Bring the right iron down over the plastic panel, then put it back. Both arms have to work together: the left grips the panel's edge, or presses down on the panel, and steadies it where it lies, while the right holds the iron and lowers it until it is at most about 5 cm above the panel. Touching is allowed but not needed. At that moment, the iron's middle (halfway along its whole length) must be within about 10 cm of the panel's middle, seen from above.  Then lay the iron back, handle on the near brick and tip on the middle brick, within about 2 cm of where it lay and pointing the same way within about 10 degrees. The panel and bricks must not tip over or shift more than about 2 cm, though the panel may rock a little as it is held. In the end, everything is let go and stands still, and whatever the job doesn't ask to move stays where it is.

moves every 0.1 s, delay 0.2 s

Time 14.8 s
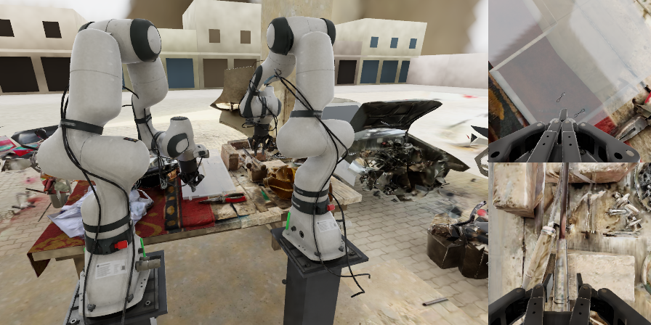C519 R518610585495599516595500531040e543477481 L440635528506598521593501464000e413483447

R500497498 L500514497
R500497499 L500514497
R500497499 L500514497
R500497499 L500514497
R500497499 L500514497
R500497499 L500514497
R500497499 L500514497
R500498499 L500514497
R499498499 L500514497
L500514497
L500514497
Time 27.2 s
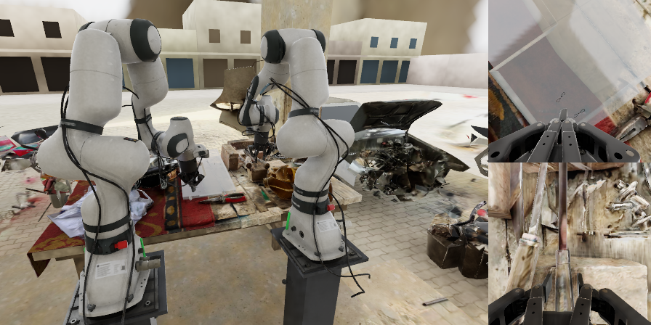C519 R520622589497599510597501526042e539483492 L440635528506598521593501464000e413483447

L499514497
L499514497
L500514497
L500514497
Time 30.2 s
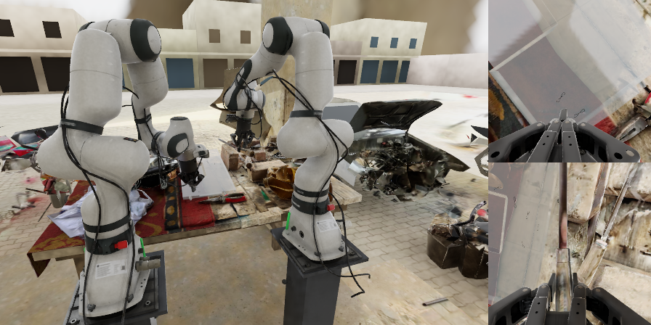C519 R489603579488599508585506553028e539477480 L440635528506598521593501464000e413483447

R451497484506488507490 L499514497
R451502485505489507490 L499514497
R452507485505490507490 L499514497
R458519489504492506490 L499514497
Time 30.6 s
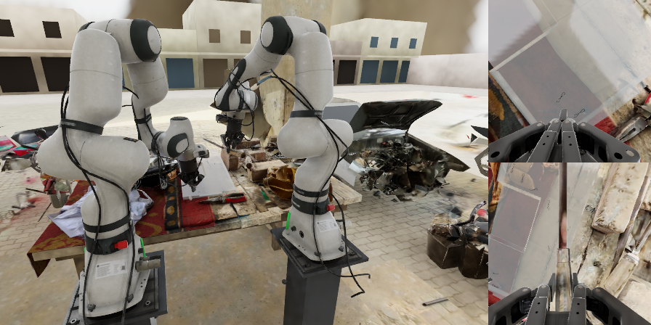C519 R477603574484598508578508562028e536478480 L440635528506598521593501464000e413483447

R465529493504494505490 L499514497
R471534496504496504490 L499514497
R478527499504498504490 L499514497
R485524502504499504490 L499514497
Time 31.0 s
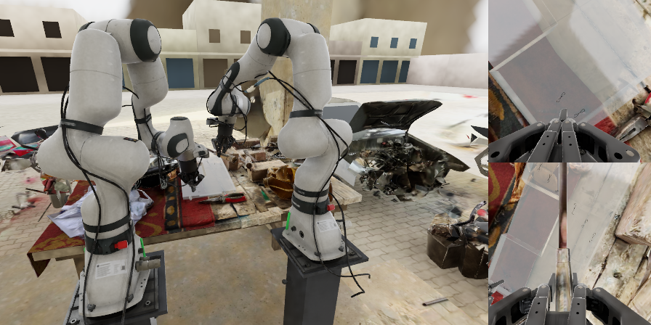C519 R466611570481598508574509567028e533480483 L440635528506598521593501464000e413483447

R489519504504499504490 L499514497
R492516505504500504490 L499514497
R493514505504499503490 L500514497
R493511505503499503490 L499514497
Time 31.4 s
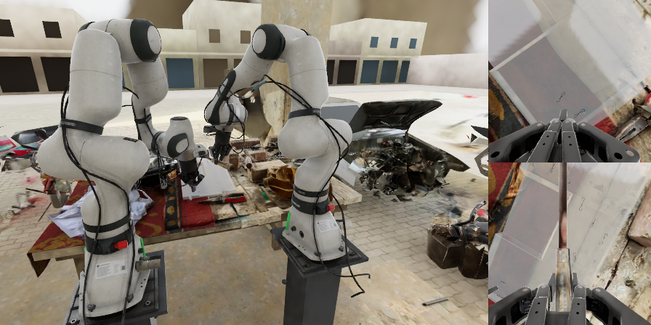C519 R465618569480598508574509567028e530483487 L440635528506598521593501464000e413483447

R493508504503499503490 L499514497
R493507505504499503490 L499514497
R492506506504500504490 L499514497
R492506506504500503490 L499514497
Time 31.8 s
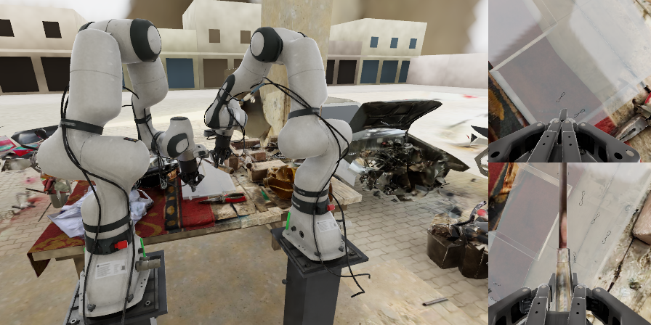C519 R465622569480598508573509567028e529484489 L440635528507598521593501464000e413483447

R493507506504499503490 L499514497
R493504506504499503490 L499514497
R493501506504499503490 L499514497
R493498506504499503490 L499514497
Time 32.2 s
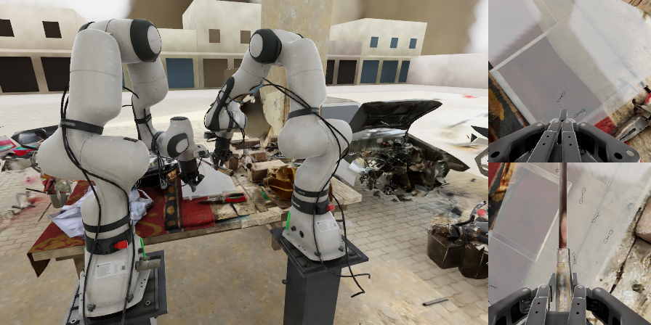C519 R465625569480598508573509567028e528485490 L440635528507598521593501464000e413483447

R493497506504499503490 L499514497
R493496506504499503490 L499514497
R494497504503500503490 L499514497
R495498503502500502490 L499514497
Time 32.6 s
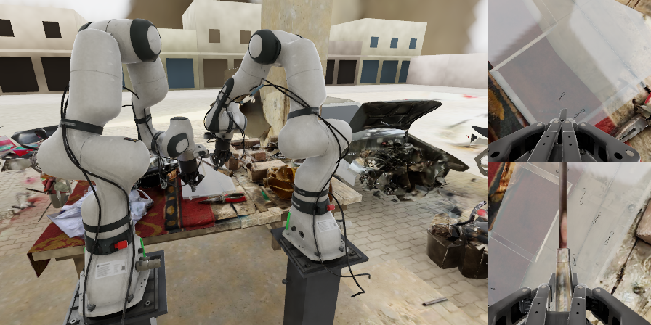C519 R464624569479597509573509568028e528486490 L440635528507598521593501464000e413483447

R496498503 L499514497
R496499503 L499514497
R496499503 L499514497
R496499503 L499514497
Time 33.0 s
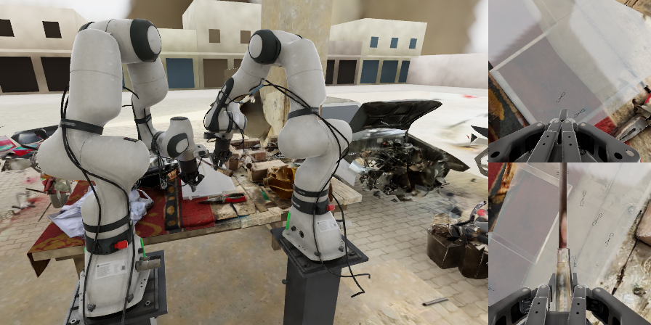C519 R464624569479597509573510567028e528486490 L440635528507598521593501464000e413483447

R496498503 L499514497
R496498503 L499514497
R497499503 L499514497
R497499503 L499514497
R497499503 L499514497
R497499503 L499514497
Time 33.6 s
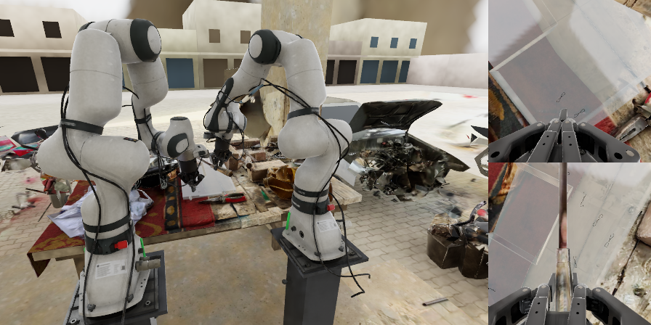C519 R464624570478597509573510568028e528486490 L440635528507598521593501464000e413483447

R497499503 L499514497
R497499503 L499514497
R498499502 L499514497
L499514497
R501500502 L499514497
R502500502 L499514497
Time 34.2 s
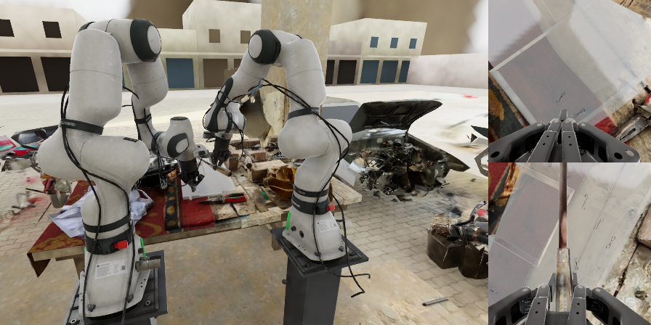C519 R462624570477597510573510568028e527486490 L440635528507598521593501464000e413483447

R503500502 L499514497
R502500502 L499514497
R502500501 L499514497
R502500501 L499514497
R502489501 L499514497
R502477501 L499514497
R506463502 L499514497
R511451500 L499514497
R514450497498501499490 L499514497
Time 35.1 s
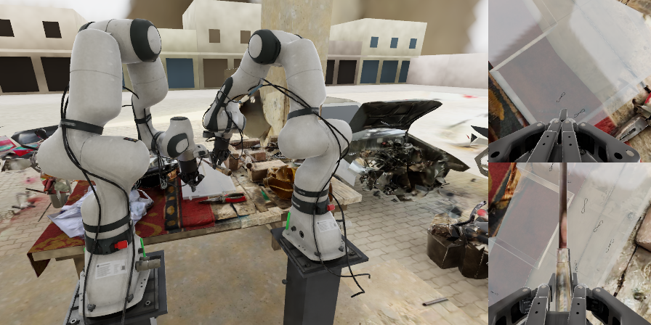C519 R462620572476596512573509568028e529484488 L440635528507598521593501464000e413483447

R526453498497505499490 L500509497
R536459500495508500490 L500504497
R545465502493511500490 L500499498
R538476498494509500490 L500499498
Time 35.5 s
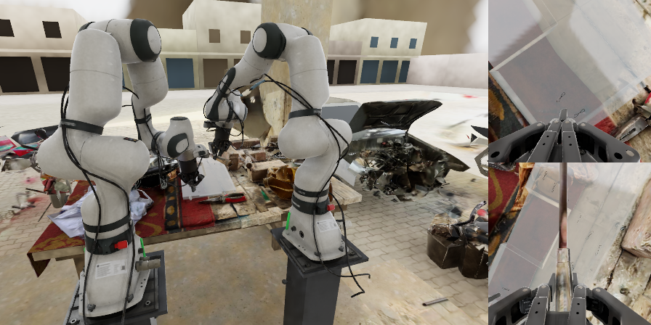C519 R465608574476596512574510566028e532481484 L440635528507598521593501464000e413483447

R542484498493510500490 L500495498
R544490498493512501490 L500490498
R550493499491514501490 L500485498
R542494497493511501490 L499486497
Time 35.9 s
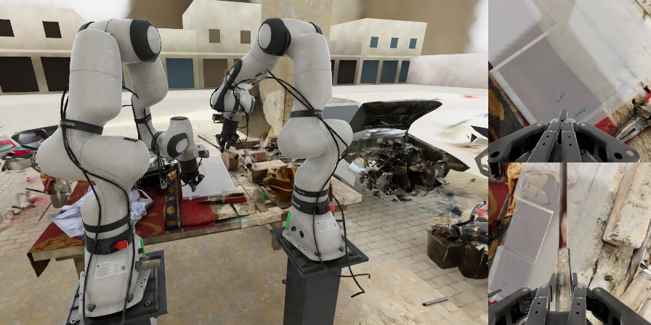C519 R475603578476596511580514558028e536478481 L440634528507598521593501464000e413483447

R544494497493512501490 L497481496
R544494497492513502490 L496478494
R549494498491514502490 L496475493
R540494496492512501490 L496478493
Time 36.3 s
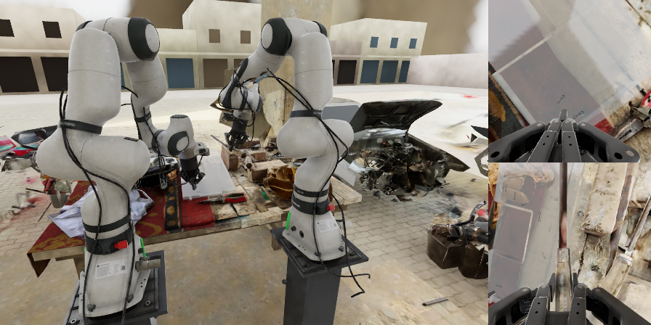C519 R486603582475596509586518548028e539478482 L440632529507597521594501465000e412482446

R541494497492512501490 L495476489498502500527
R541494498492512502490 L494474485497502500527
R545494501492514503490 L493471481497502500524
R537493500493511502490 L492475481498502501515
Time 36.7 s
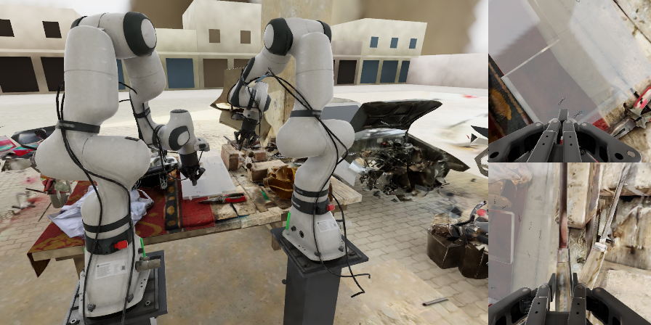C519 R500604584474596507591522535028e542478483 L441626530508597521594500466017e412479441

R537498501493510502490 L491475478498502501540
R536504502494508502490 L491475475498502501540
R539510504494508502490 L491473472498503501538
R531509503494506501490 L491478475498503501528
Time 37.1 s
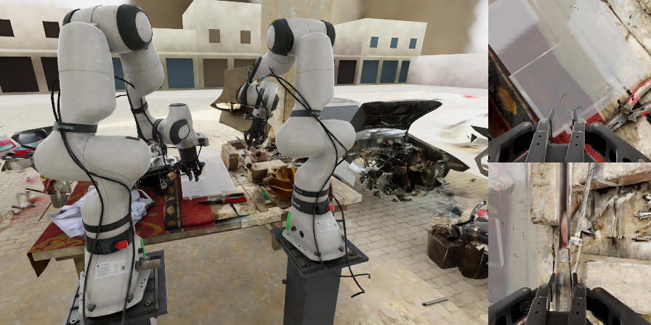C519 R511604587473596506594525525028e544478484 L440619527508597521594499466044e412476435

R523519501495503501490 L491479476498502502540
R514524500496501501490 L491482477498502502531
R509528499497500501490 L492484478498502501522
R508521500 L493488481498502501512
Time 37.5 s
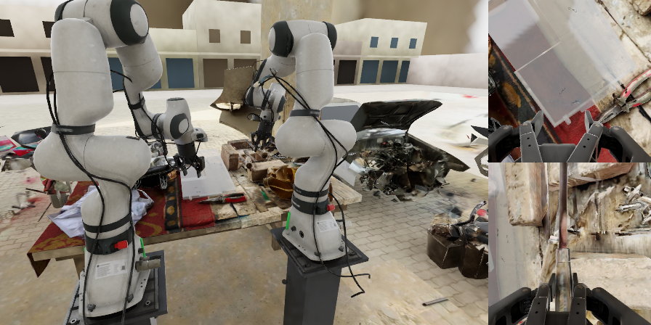C519 R517608588473596505594526521028e545479486 L440615525508598521594500465077e412474429

R507519502 L493492483
R505516503 L494495485
R504514503 L494497486
R503513502 L495497487
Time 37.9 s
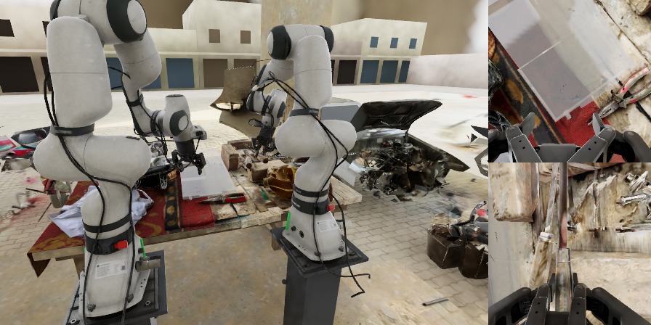C519 R518616587473596503594526521028e544481490 L439613523507598521594500465089e413473426

R503509501 L495497487
R502508501 L495497487
R502507501 L495497487
R502508501 L495497487
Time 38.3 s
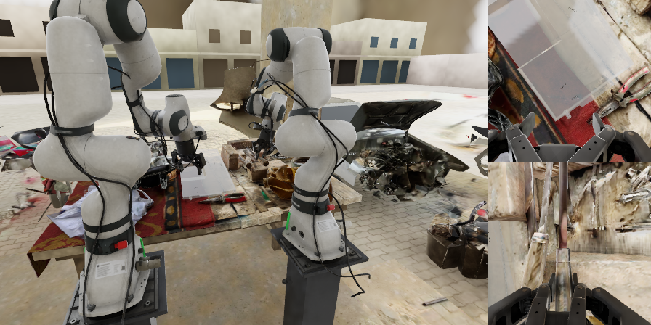C519 R519619588473596503594526521028e544483492 L439613523507598521594500465089e413473425

R502508501 L495497488
R502508501 L495496490
R502505501 L496496493
R502503501 L497497495
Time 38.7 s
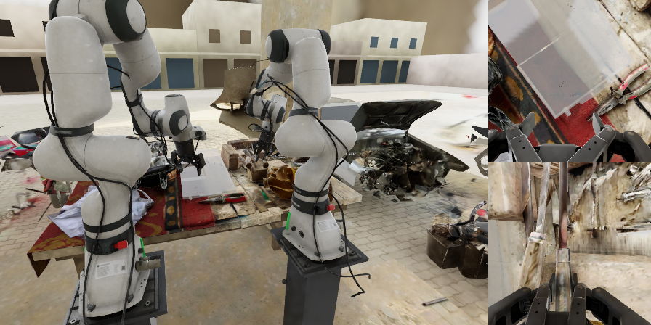C519 R518621588473596503594526521028e543483493 L438612521507598520594500465089e413472424

R502501501 L498499496
R502500501 L499499496
R503500501 L499500496
R502500500 L499499497
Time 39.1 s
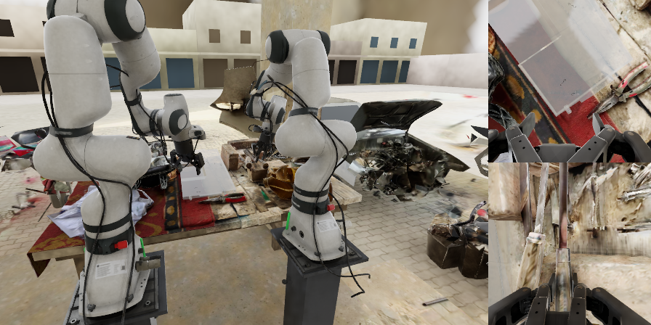C519 R518621588473596503594526521028e544484494 L438612521507598520594500465089e413472423

L499499497
L499499497
L499499497
L499499497
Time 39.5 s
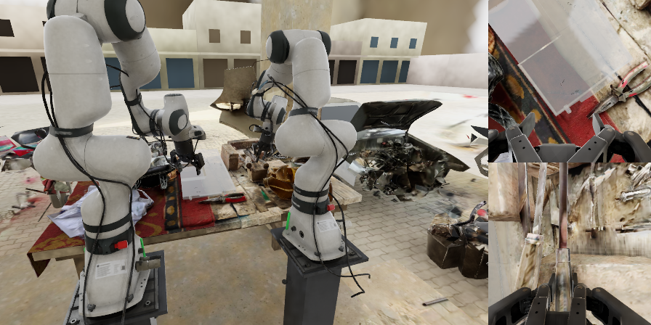C519 R519622588473596503594526520028e544484494 L438612520507598519593500464089e413472423

L499499498
L499499498
hold
hold
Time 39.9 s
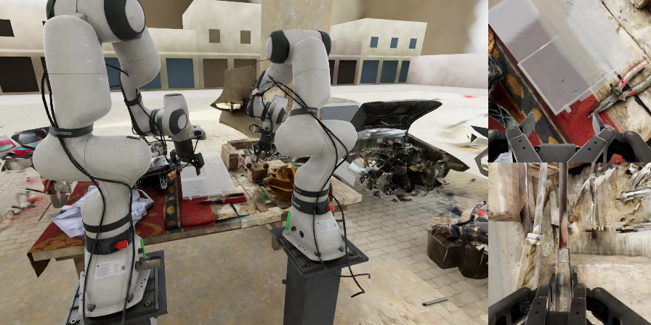C519 R519622588472596503594526520028e544484494 L438612520507598519593500464089e413472422

hold
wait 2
R501500499499500500516
R501500499499500500516
R501500499499500500516
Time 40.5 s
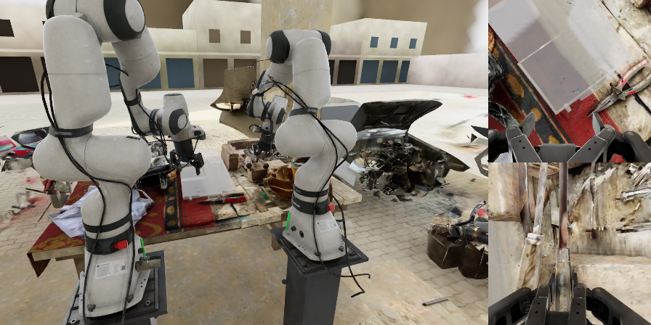C519 R519622588472596503594526520028e544484494 L438612520507598519593500464089e413472422

R501501499499500500509
R500502497
R500502496
R500502496
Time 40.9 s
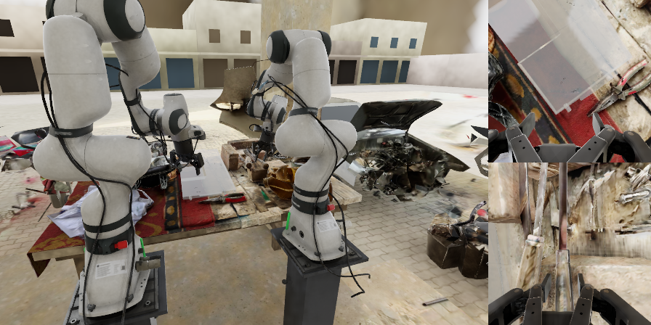C519 R519621589472596504594527520044e544484494 L438612520507598519593500464089e413472422

R500502496
R500502496
R500502496
R500502496
R503492496
R506481496
R512462497499500500509
R517445496500500499509
R521435496500500499540
R521433494500501499535
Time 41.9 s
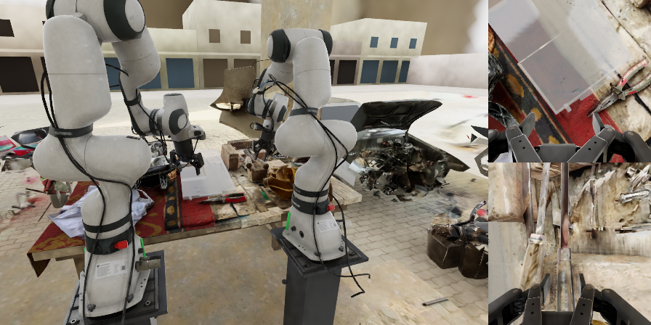C519 R520616589471596503594528521053e546482491 L438612520507598519593500464089e413472422

R516451493500501499533
R510472493499502498522
R506489493499501498512
R504499493498501497500
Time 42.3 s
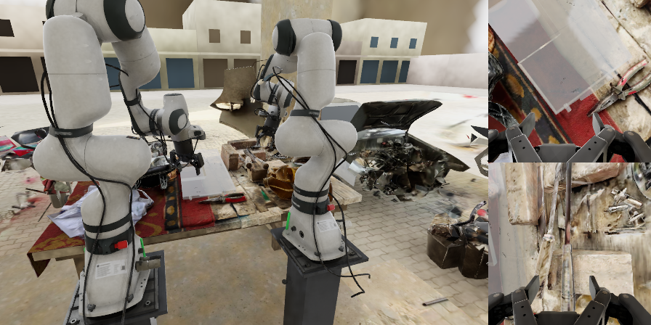C519 R525599589470595504593528521086e548477483 L438612520507598519593500464089e413472422

R504502493498501497500
R504501494499501498500
R504501495
R504501495
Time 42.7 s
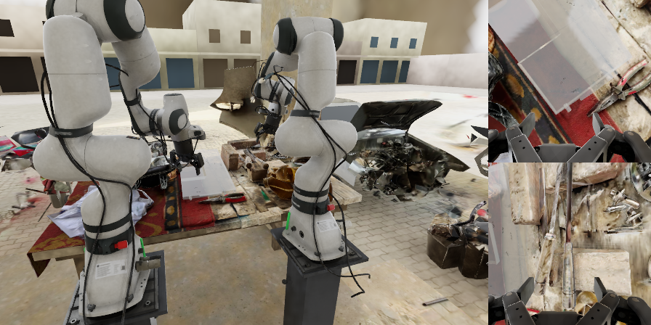C519 R525599588470595503594528521089e549477482 L438612520507598519593500464089e413472422

R504501495
R504501495
R504500496
R503499497
R501498498
R500498498
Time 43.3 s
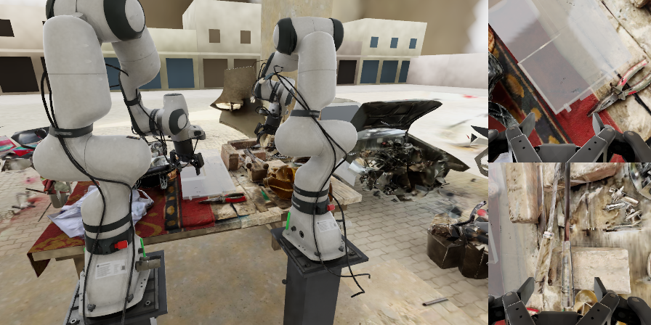C519 R526599588471596503594528521089e549477482 L438612520507598519593500464089e413472422

R499498498
R499498498
R499498498
R499497498
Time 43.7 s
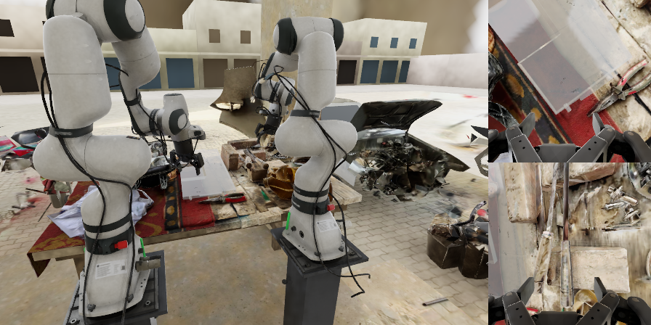C519 R526599587472596503594527520089e549477482 L438612520507598519593500464089e413472422

R499497498
R499497499
R499498499
hold
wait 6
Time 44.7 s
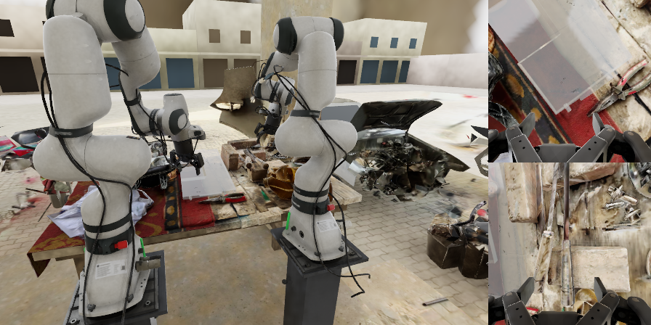C519 R525599587472596503594527520089e549476481 L438612520507598519593500464089e413472422

hold
hold
hold
hold
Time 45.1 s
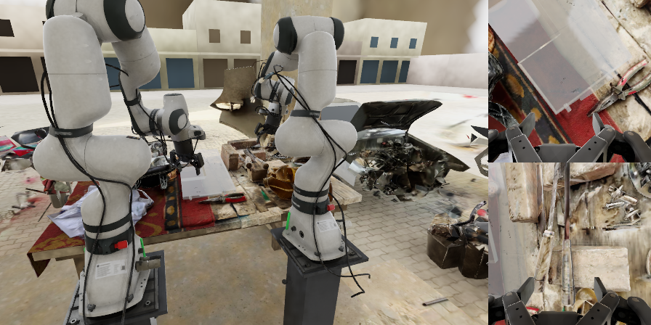C519 R526599587472596503594527520089e549476481 L438612520507598519593500464089e413472422

hold
hold
hold
hold
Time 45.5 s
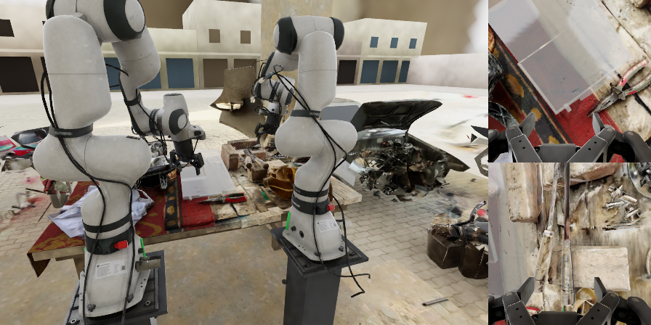C519 R526599587472596503594527520089e549476481 L438612520507598519593500464089e413472422

done
